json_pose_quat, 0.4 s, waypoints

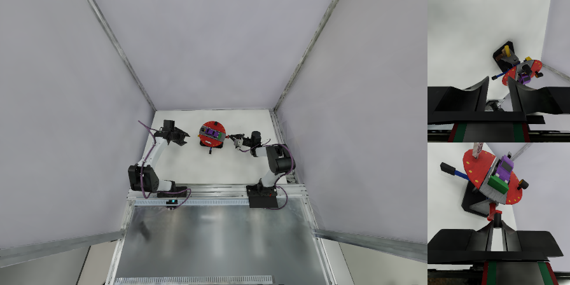R 371 -122 122, 39 91 -16, 64 -14 76, 18. L 334 207 170, 51 -23 -83, 69 -47 55, 45. Camera -146 2 970, 49 1 -87, -1 -100 -2
{"right": {"position": [0.371, -0.122, 0.122], "rotation": [0.094, -0.400, -0.647, -0.642], "gripper": 0.018}, "left": {"position": [0.334, 0.207, 0.170], "rotation": [0.231, 0.840, 0.458, 0.176], "gripper": 0.045}}

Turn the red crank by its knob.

{"right": {"position": [0.381, -0.124, 0.125], "rotation": [0.092, -0.395, -0.650, -0.642], "gripper": 0.000}, "left": {"gripper": 0.046}}
